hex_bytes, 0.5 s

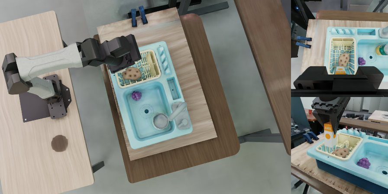R -99 1054 293, 44 89 15, 31 1 -95, 26. Camera 1224, 1 99 15, 100 -1 0

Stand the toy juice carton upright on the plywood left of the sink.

7B64FE7DA7F97EF800FFF
